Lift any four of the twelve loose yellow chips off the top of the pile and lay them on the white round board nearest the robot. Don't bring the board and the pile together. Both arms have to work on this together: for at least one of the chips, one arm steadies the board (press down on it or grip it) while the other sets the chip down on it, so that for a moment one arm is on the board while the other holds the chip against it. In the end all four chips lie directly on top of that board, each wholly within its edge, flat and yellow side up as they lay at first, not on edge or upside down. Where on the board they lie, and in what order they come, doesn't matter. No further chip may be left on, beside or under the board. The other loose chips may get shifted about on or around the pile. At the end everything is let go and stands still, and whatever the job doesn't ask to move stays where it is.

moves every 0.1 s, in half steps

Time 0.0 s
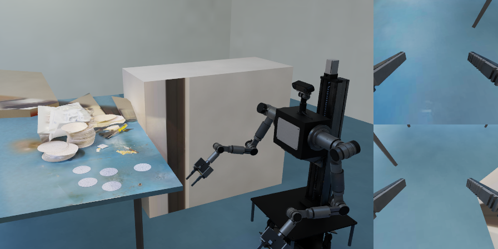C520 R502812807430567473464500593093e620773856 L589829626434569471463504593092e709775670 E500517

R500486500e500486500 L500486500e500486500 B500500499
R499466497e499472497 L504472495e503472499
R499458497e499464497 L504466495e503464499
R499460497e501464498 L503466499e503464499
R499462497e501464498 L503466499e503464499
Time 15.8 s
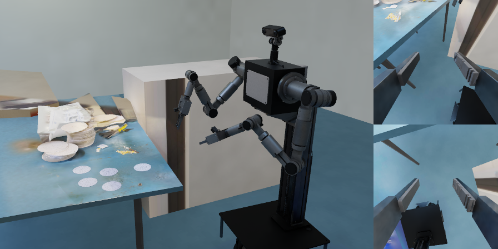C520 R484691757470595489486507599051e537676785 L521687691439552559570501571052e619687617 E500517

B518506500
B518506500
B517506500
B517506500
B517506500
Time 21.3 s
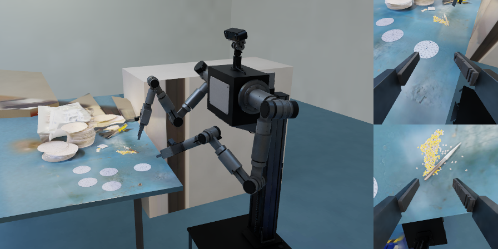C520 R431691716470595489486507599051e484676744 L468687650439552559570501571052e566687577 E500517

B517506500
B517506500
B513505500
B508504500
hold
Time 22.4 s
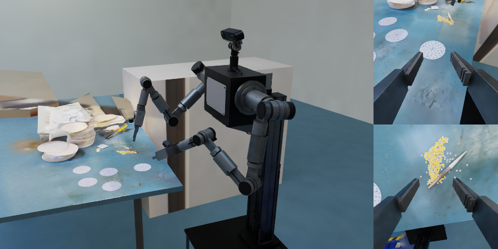C520 R424693712476597492487505599046e477673740 L462688648439553559570500571037e561687575 E500517

R447512482506500483475 L460514528500500500485
R443522481507500481484 L453520536500500500481e476496542
R444532483507500481495 L447526538499500502486e474494546
R462538488507500481500 L453530534502500501484
R479544492508500479500 L462532528500500500489
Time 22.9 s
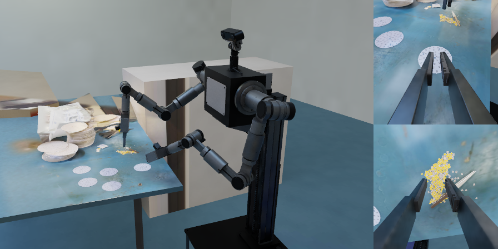C520 R412701708493600498488501599027e468663736 L450696657439553559570500571008e555686583 E500517

R491540497506500485500 L474536518500500500490
R496530499503500491500 L485536511500500500495
R500522500 L494534504
R500514500 L497530501
R500508500 L498520499
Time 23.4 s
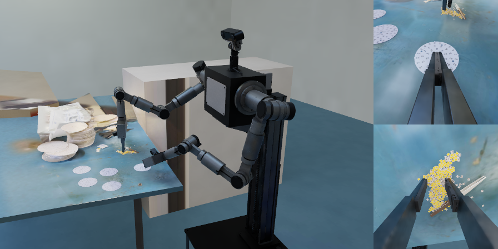C520 R411707708500600501488499599027e466661735 L446704659439553559570501571000e555685585 E500517

L500514500
L500506500e509504510
Le507502509
hold
hold
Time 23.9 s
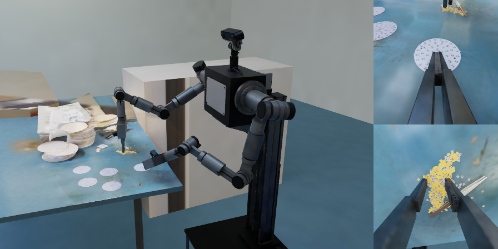C520 R411708708500600501488499599027e466661735 L446705659439553559570501571000e556686586 E500517

hold
R500502500 L502504501
R500504500 L502508501
R500504500 L502508501
R502504501 L502508501
R500506500 L502508501
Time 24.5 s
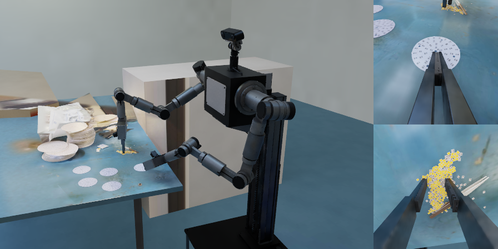C520 R411709708500600501488499599027e466662735 L447707659439553559570501571000e556686586 E500517

R500506500 L500508500
R500504500 L500506500
hold
hold
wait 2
R503500499 L500502500
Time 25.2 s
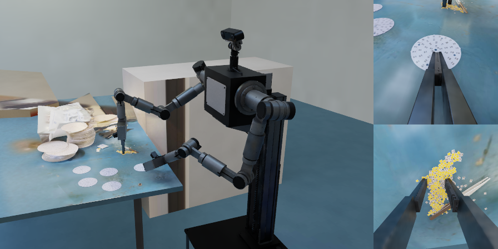C520 R411710708500600501488499599027e467662735 L447708659439552559570501571000e557686586 E500517

L500506500
hold
hold
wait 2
R500500500499500502495
R500500500500500500495
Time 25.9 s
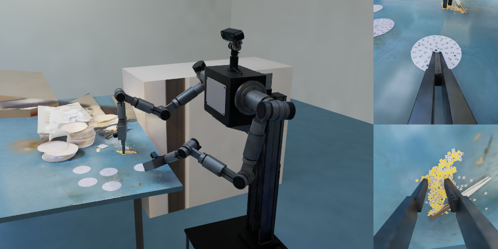C520 R411710708499600501488499599024e467663735 L446708660439552559570501571000e557686586 E500517

R500500500500502500490
R500498500500500500490
R500500500500500500490
R500500500500500500492
R500500500500500500494
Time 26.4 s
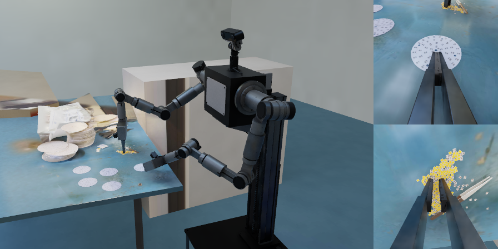C520 R411710708499600500488499599008e467663735 L446708660439552559570501571000e557686586 E500517

R500498500500500500495
R500498500500500500495
hold
hold
hold
R500500500500500500505
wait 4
R500494500500500500509
R500488500
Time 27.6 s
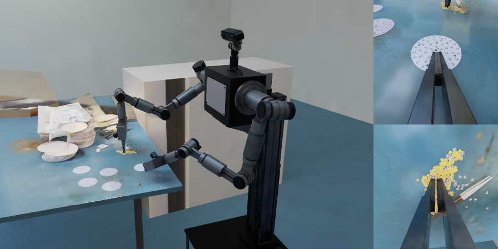C520 R412709708500600501488499599003e467662735 L446708660439552559570501571000e557686586 E500517

R506484496
R508478490
R524474470
R538472455
R555476437
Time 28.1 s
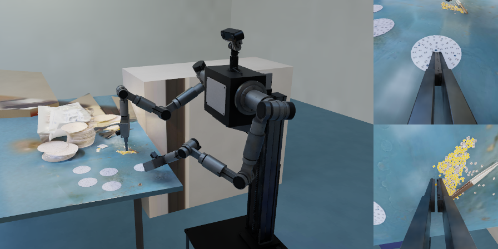C520 R416704702500600501489499599003e468661731 L446708660439552559570501571000e557686586 E500517

R563480428
R567484423
R567488423
R563494428
R559498433
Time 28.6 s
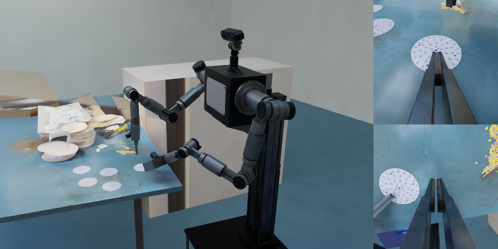C520 R434700681499600500489499599003e478661718 L446708660439552559570501571000e557686586 E500517

R552502440
R546506447
R538512456
R533518463
R521524478
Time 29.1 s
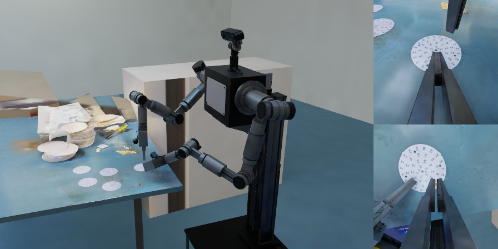C520 R444702670499600500489500599003e485661711 L446708660439552559570501571000e557686586 E500517

R511526487
R504522495e518508496
R502516501e514506497
R502508501
hold
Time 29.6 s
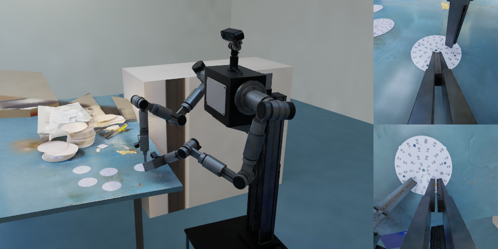C520 R446708668500600501489499599003e489663711 L446708660439552559570501571000e557686586 E500517

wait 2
R500502500
R497508501
R497510501
R499506502
R500506500
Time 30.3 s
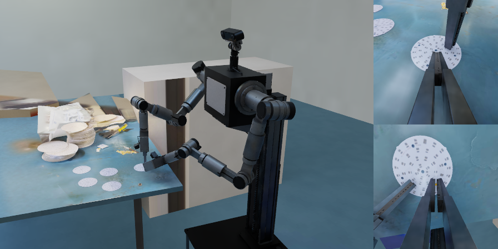C520 R446709669499600501489499599003e489663711 L446708660439552559570501571000e557686586 E500517

R500508500
R500506500
hold
hold
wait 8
R500498500500500500514
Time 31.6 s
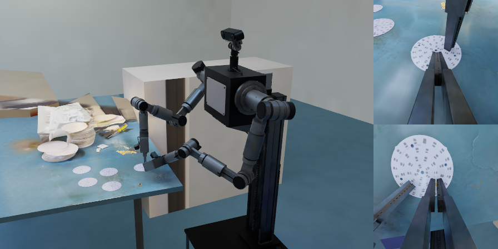C520 R445710669499600501489499599006e489664711 L446708660439552559570501571000e557686586 E500517

R500496500500500500514
R500498500500500500508
hold
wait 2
R499490502
R496480505
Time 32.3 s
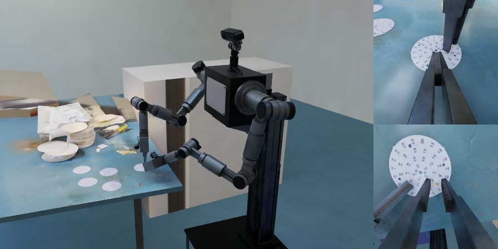C520 R445709669499600501489499599016e488664712 L446708660439552559570501571000e557686586 E500517

R487472519500504500500
R475466531500508500500
R460466549500532500500
R449468562500552500500
R443476573500560500512
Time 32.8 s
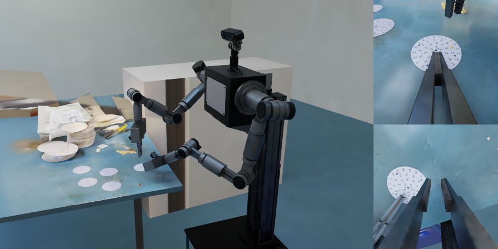C520 R436701681500600501516499599020e482661714 L446708660439552559570501571000e557686586 E500517

R439480578500564500512
R438486579500564500505
R439490578499564502500
R446496571500566500500
R450500565500564500500
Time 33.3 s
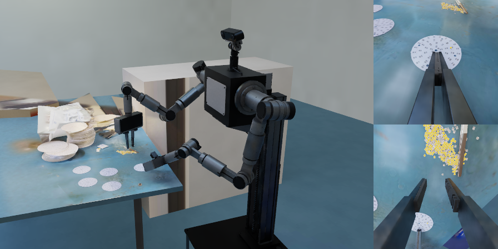C520 R421698700500600500570500571028e474660720 L446708660439552559570501571000e557686586 E500517

R455506558500564500500
R460512551500564500500
R469520538500548500500
R479528528500534500500
R489530517500518500500
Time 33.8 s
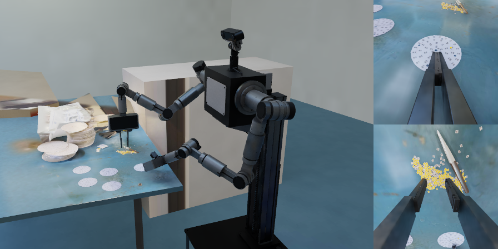C520 R412703711500600500594500533028e471659724 L446708660439552559570501571000e557686586 E500517

R495530507
R499522502
R500516500
R500508500
hold
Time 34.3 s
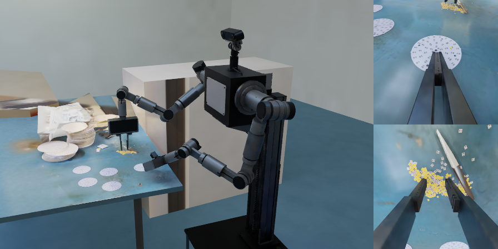C520 R412707711500600501595500532028e472661725 L446708660439552559570501571000e557686586 E500517

hold
hold
R500504500
R500508500
R500508500
R500508500
